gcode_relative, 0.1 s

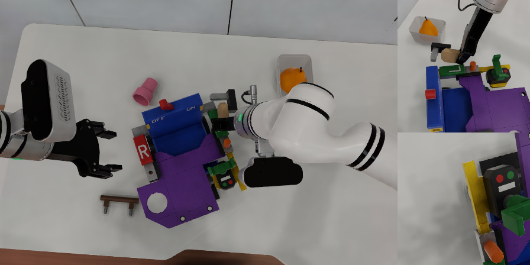R 409 -31 179, 28 24 -93, -14 97 21, 14. L 317 171 302, 12 -49 -86, -97 -24 0, 54. Camera 160 18 920, 30 1 -95, 2 -100 0

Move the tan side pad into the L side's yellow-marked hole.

T1 G91 G1 X1.3 Y1.2 Z-2.6 A-2.8 B0.1 C2.7 S0.0
T2 G91 G1 X0.0 Y0.0 Z0.0 A0.0 B0.0 C0.0 S54.0
